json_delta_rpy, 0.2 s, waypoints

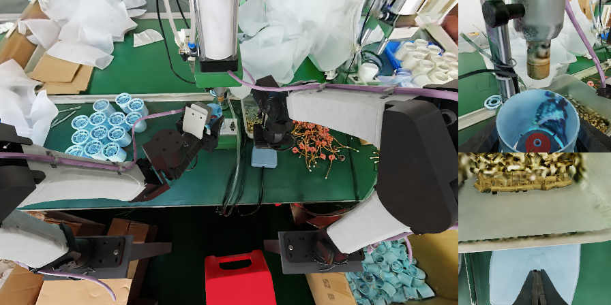R 292 -190 57, 7 -1 -100, 0 -100 1, 0. L 328 -25 173, 86 -49 -11, -50 -87 -1, 51. Camera 21 -61 604, 42 -2 -91, -2 -100 1

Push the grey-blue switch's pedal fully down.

{"right": {"position": {"x": 0.4, "y": -0.3, "z": 0.5}, "rotation": {"roll": 0.0, "pitch": 0.0, "yaw": -0.1}}, "left": {"position": {"x": 18.4, "y": -10.9, "z": -0.5}, "rotation": {"roll": 0.4, "pitch": -0.2, "yaw": -0.2}, "grip": 0.45}}
